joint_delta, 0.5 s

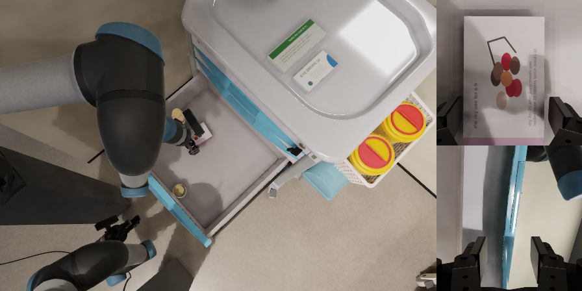R joints -104 61 34 -180 139 6, 118 21 -433, 75 -12 65, -64 11 76, 36. L joints -218 -10 114 -207 -83 -26, 476 87 -350, 25 -4 -97, -19 -98 0, 68. Camera 350 -197 755, 16 17 -97, 73 -68 0

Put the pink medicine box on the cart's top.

R500500500500500500499 L502499501501496498451
